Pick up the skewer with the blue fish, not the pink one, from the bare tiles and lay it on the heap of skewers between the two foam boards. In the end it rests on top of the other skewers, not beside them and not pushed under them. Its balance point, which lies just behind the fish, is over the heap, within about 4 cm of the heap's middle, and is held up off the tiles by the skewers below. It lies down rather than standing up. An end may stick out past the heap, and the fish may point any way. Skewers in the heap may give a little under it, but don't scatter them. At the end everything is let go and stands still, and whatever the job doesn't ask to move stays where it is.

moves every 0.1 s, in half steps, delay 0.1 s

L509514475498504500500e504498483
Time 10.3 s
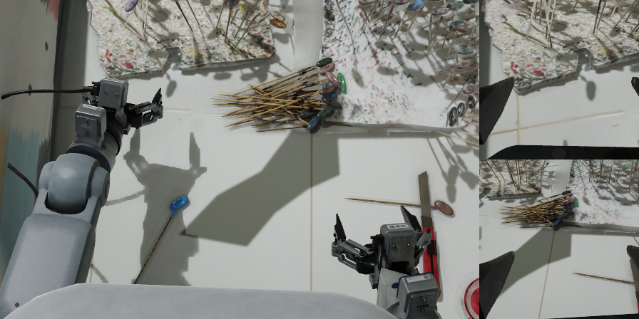C573 R553737303490558581599499513102e577661158 L454766369517557580598500480102e431697221

L533546409490512503500e516494439
L556582325479522507500e530484387
L567596266473528510500e538466354
L553584251471526510500e539452352
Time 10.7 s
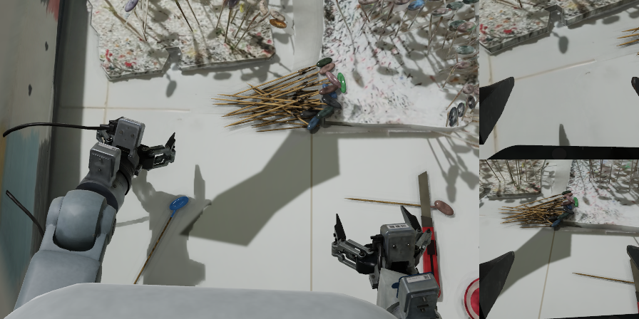C573 R553737303490558581599499513102e577661158 L463777345524565572594502467102e435695208

L538560281473520508500e534448375
L518530361482512504500e522460421
L505506445494504501500e508482467
L497496494
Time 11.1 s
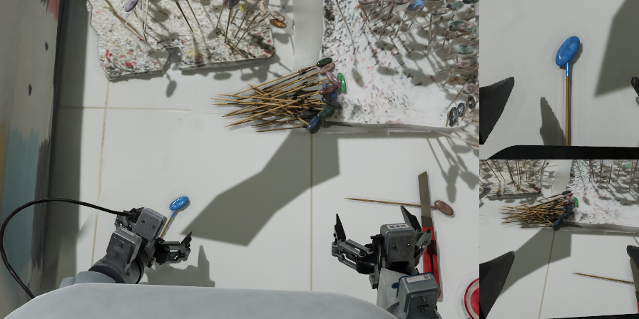C573 R553737303490558581599499513102e577661158 L470789307529577557589500455102e441687186

L499496504
hold
hold
hold
L498506502502502500460
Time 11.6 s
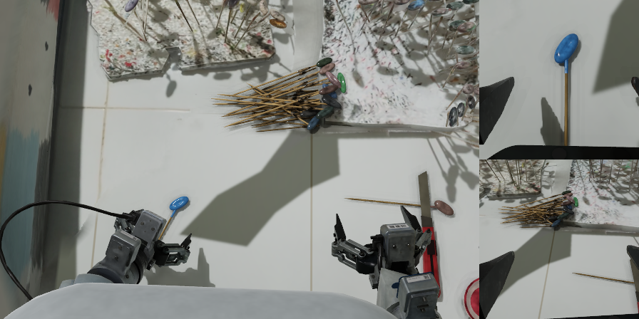C573 R553737303490558581599499513102e577661158 L470789307529577557589500455102e441686185

L496516502502502500460
L494526499498502500460e456506520
L496528499498504500466e445506523
L500526498498506502463
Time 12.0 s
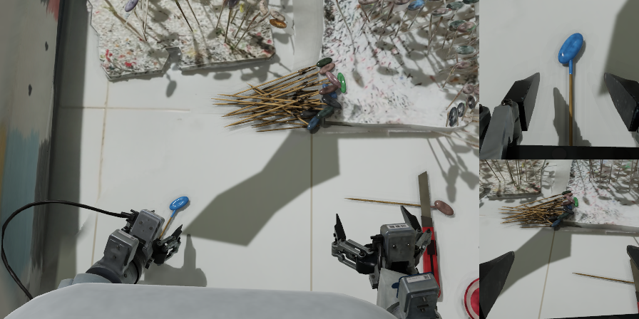C573 R553737303490558581599499513102e577661158 L469791308530576558589500454054e437687187

L505524495498502500474
L504518498500500500479e466500515
L501514496500500500489e456498516
L501510494498504500480
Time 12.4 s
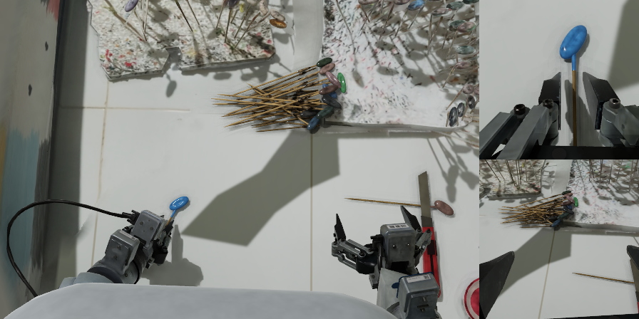C573 R553737303490558581599499513102e577661158 L468795309530576558589500454018e431687190

L505504495498502500484
L504502498500502500493
L504502498
L501504496
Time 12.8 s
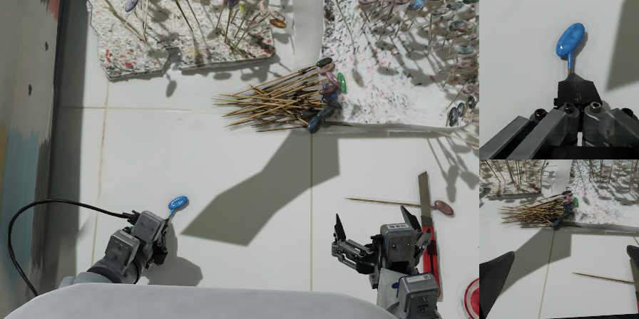C573 R553737303490558581599499513102e577661158 L469795308531576557588500453000e428687191

L501504496
L500490498
L500478500
L505462505
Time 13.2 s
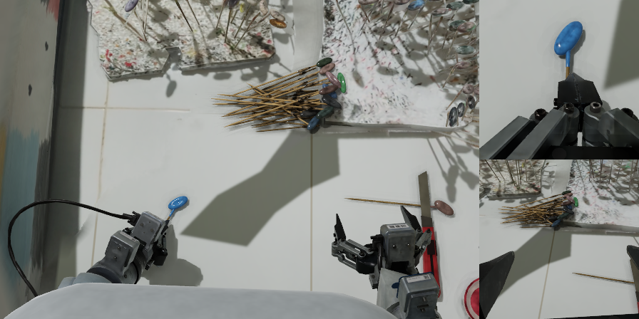C573 R553737303490558581599499513102e577661158 L469794308531576557588500452000e427687191

L505450509e469488496
L512448519e466492504
L519452524
L520470518
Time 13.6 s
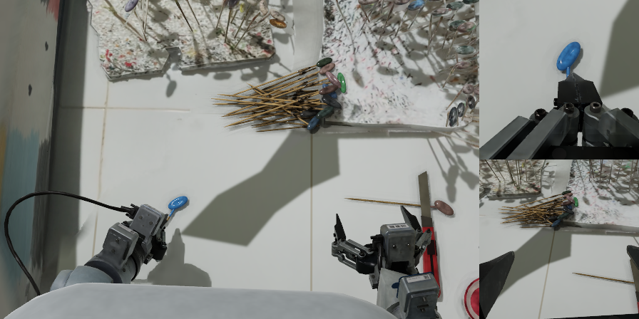C573 R553737303490558581599499513102e577661158 L470786310530577556588500453000e423685190

L507486511
hold
hold
L495508495500500500532
L491514491500502500532
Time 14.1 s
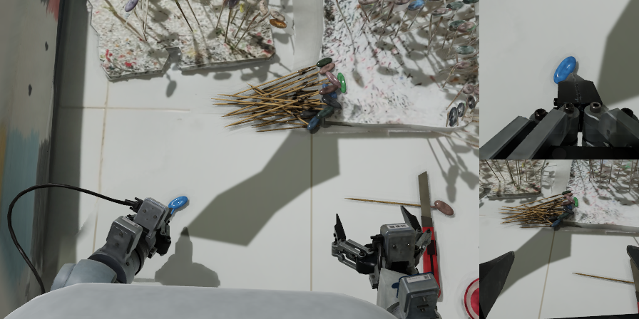C573 R553737303490558581599499513102e577661158 L472783312531576557588500452003e423686191

L488520487498504500525
L487518490498504500507e473496510
L489514493e473496510
L500500500500500500500
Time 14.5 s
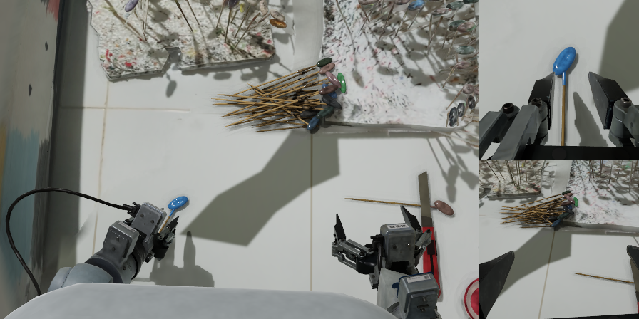C573 R553737303490558581599499513102e577661158 L471786310532576556587498452031e422685191

L500500500500500500500
L499492506
L505492505
L502494504
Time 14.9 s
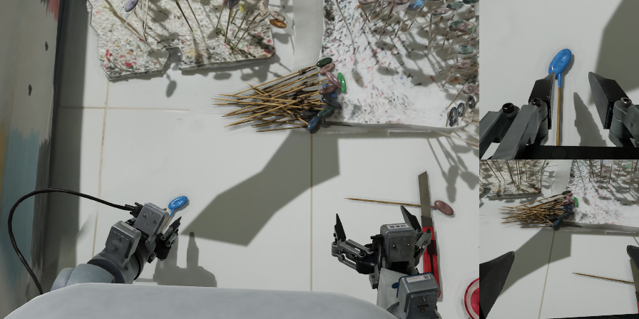C573 R553737303490558581599499513102e577661158 L472785310533576556588498452031e423685191

hold
hold
L497504506e514504498
L486514516504500501500e544510496
L474530515506500503500e576516494
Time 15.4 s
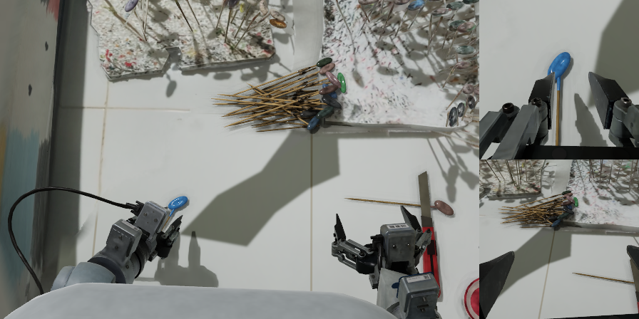C573 R553737303490558581599499513102e577661158 L472785311533576557587498451031e426686191

L471548496501502504500e592516494
L479556475494502503500e586512497
L485542476494500501500e559506501
L492520487e524502501
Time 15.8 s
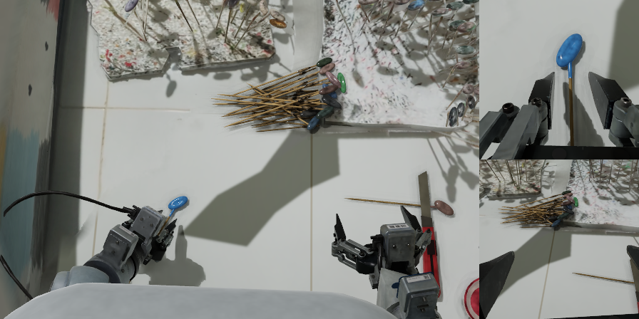C573 R553737303490558581599499513102e577661158 L469794309533576556586501448031e441689190

L494506499
hold
hold
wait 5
L500506500500500500480
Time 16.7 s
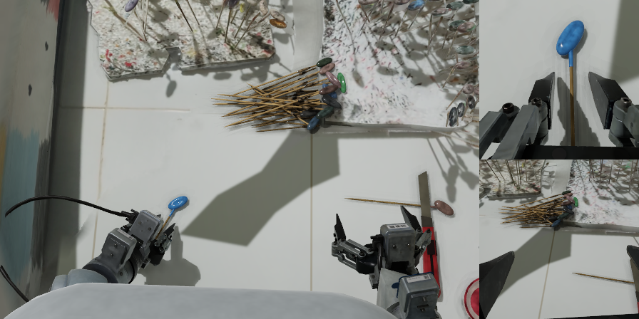C573 R553737303490558581599499513102e577661158 L468795308533577555586500449031e443689190

L498512500500500500480
L498510500500500500487e461500507
L498504500e460500505
L501502496
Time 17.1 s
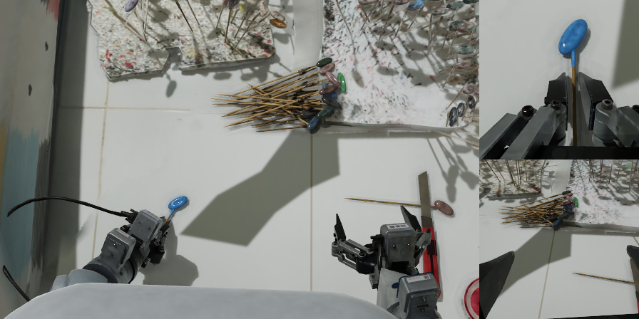C573 R553737303490558581599499513102e577661158 L468796309533576556586500450013e441689191

L503502496
hold
hold
hold
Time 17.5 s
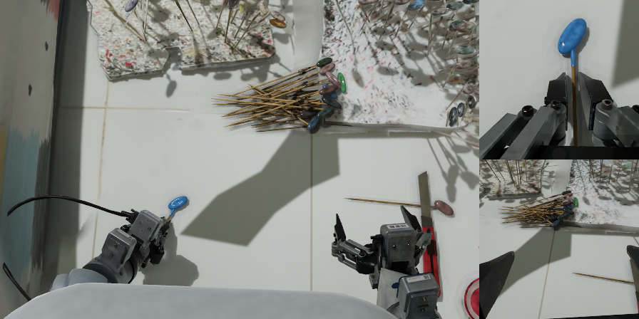C573 R553737303490558581599499513102e577661158 L468796309533576556586500449012e439689191

L502502498
L502504498
L502502498498500500488e474498503
L502502498498500500488e474498503
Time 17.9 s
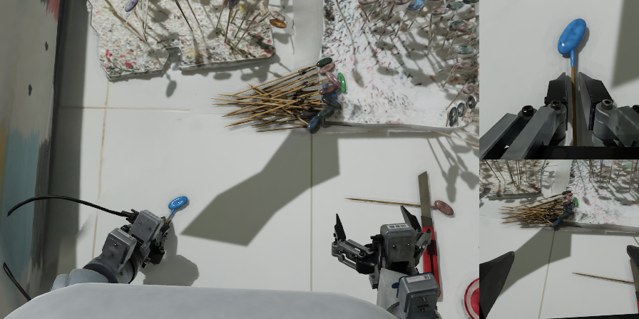C573 R553737303490558581599499513102e577661158 L468797309533576556586500449009e439689191

L498502498500502502495
hold
hold
hold
